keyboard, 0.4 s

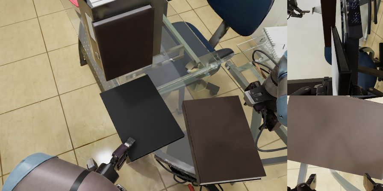R 358 746 372, 0 100 0, -30 0 95, 87. L -51 858 319, 56 8 83, -8 100 -4, 36. Camera 871, -1 86 52, 100 1 0

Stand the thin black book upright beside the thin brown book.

L> a1 r1 x36
